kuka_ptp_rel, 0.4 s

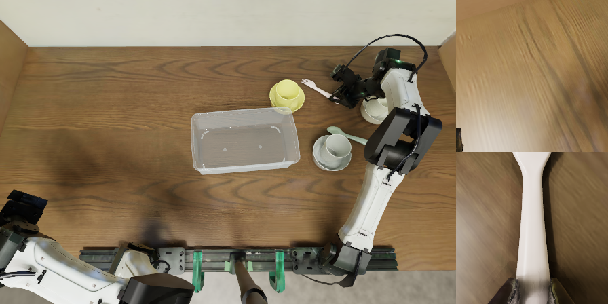R joints -19 151 131 -60 -29 -68, 537 -349 15, 28 42 -87, 78 -62 -5, 18. L joints 69 55 45 -35 0 1, 100 523 201, 23 66 -71, 94 -34 -1, 92. Camera 63 32 788, 32 0 -95, 0 -100 0

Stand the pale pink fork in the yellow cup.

R: PTP_REL {A1 1.11, A2 -2.04, A3 1.42, A4 -5.07, A5 -0.32, A6 14.89}
R: GRIP(0.0)
L: GRIP(92.7)
